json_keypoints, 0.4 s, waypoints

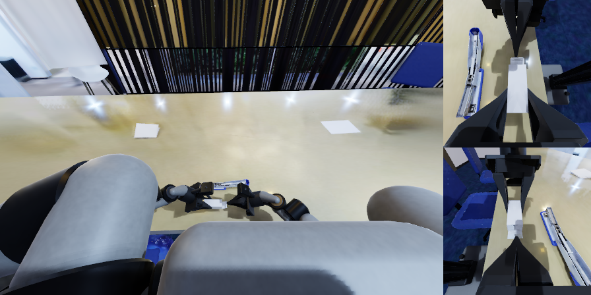R 326 26 67, 4 90 -43, 100 -4 1, 0. L 324 111 69, 0 -69 -72, -100 1 0, 31. Base. Camera 65 60 672, 69 0 -72, 0 -100 0
{"right": {"points": [321.0, -81.7, 119.0, 315.6, 26.8, 67.1, 335.6, 26.1, 67.4]}, "left": {"points": [324.3, 194.5, 155.1, 298.5, 111.5, 68.5, 349.4, 111.1, 68.7]}, "base": [0.0, 0.0, 0.000]}

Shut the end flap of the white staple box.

{"right": {"points": [321.9, -67.8, 121.7, 316.5, 40.5, 69.2, 336.5, 39.8, 69.7]}, "left": {"points": [325.3, 196.1, 154.5, 304.4, 113.1, 68.0, 345.3, 112.7, 68.1]}, "base": [0.0, 0.0, 0.001]}
